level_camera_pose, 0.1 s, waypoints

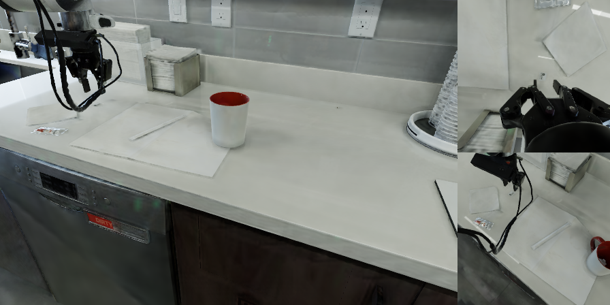R -395 303 844, 0 100 2, -97 -1 24, 48. Camera 352, 1 52 85, 100 -2 0
R401576461500600502403499524048

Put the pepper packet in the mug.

R401576461500600501403500524048
